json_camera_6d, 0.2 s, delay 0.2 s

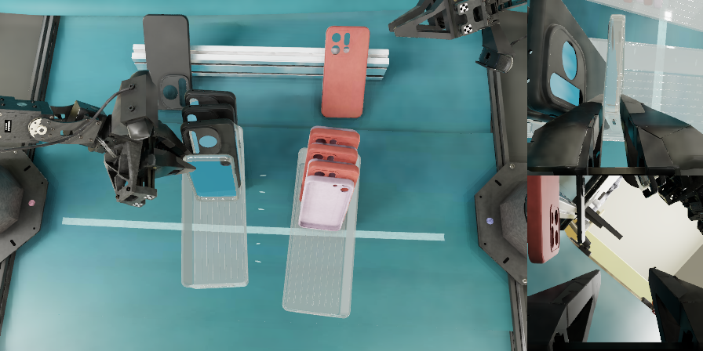R 215 -227 720, -94 32 14, 1 43 -90, 34. L -114 -20 688, 74 23 64, 8 90 -42, 9. Camera 790, -2 -28 -96
{"right": {"position": [0.215, -0.227, 0.720], "rotation": [0.353, 0.845, 0.402, 0.012, 0.425, -0.905], "gripper": 0.034}, "left": {"position": [-0.114, -0.020, 0.688], "rotation": [0.671, -0.362, -0.647, 0.082, 0.904, -0.420], "gripper": 0.009}}

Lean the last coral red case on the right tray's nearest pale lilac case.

{"right": {"position": [0.219, -0.237, 0.755], "rotation": [0.239, 0.936, 0.260, -0.046, 0.278, -0.959], "gripper": 0.034}, "left": {"position": [-0.114, -0.020, 0.688], "rotation": [0.671, -0.362, -0.647, 0.082, 0.904, -0.420], "gripper": 0.000}}
